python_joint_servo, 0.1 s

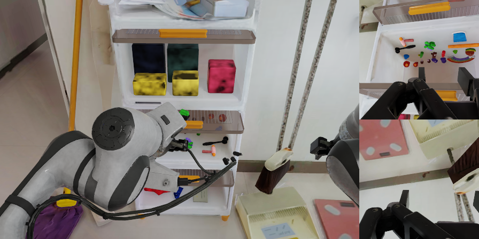R joints 7 -74 3 -153 -8 107 22, 285 -376 406, 48 -12 -87, 25 97 0, 89. L joints -7 -70 -36 -146 -23 129 -18, 279 81 452, 71 -19 -68, 22 97 -4, 51. Camera -322 33 947, 83 2 -56, 3 -100 0
right.servo_j([0.114, -1.288, 0.054, -2.671, -0.146, 1.871, 0.376])
right.gripper.move(0.089)
left.servo_j([-0.119, -1.215, -0.622, -2.555, -0.408, 2.251, -0.316])
left.gripper.move(0.051)

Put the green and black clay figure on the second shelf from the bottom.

left.servo_j([-0.018, -1.075, -0.589, -2.338, -0.333, 2.144, -0.285])
left.gripper.move(0.052)
